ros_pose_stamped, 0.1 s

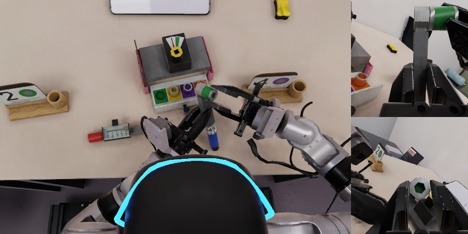R 252 -64 195, 41 91 8, 78 -39 49, 22. L 243 -49 137, 75 -65 15, -62 -60 50, 14. Camera 62 15 671, 30 -1 -95, -4 -100 0
right_pose: {position: {x: 0.2516, y: -0.0640, z: 0.1953}, orientation: {x: -0.457, y: -0.501, z: -0.699, w: 0.227}}
right_gripper: {position: 0.0219}
left_pose: {position: {x: 0.2431, y: -0.0494, z: 0.1373}, orientation: {x: 0.648, y: -0.060, z: 0.618, w: 0.442}}
left_gripper: {position: 0.0139}

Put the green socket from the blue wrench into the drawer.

right_pose: {position: {x: 0.2442, y: -0.0713, z: 0.2004}, orientation: {x: -0.457, y: -0.502, z: -0.698, w: 0.228}}
right_gripper: {position: 0.0000}
left_pose: {position: {x: 0.2421, y: -0.0506, z: 0.1371}, orientation: {x: 0.647, y: -0.064, z: 0.616, w: 0.444}}
left_gripper: {position: 0.0000}
